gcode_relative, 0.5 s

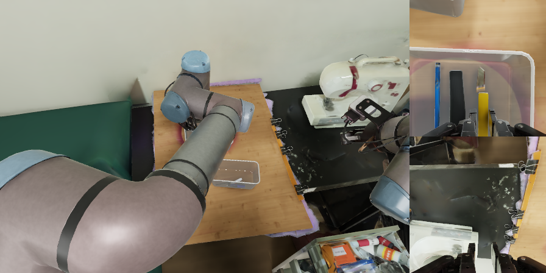R 516 -453 227, 57 -11 -81, 5 99 -10, 25. L 726 -66 46, 0 0 -100, 4 100 0, 19. Camera 189 5 785, 57 -10 -82, -17 -99 1

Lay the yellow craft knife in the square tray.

T1 G91 G1 X0.0 Y0.0 Z0.0 A0.0 B0.0 C0.0 S24.6
T2 G91 G1 X0.1 Y0.2 Z103.2 A0.0 B0.0 C0.0 S19.1
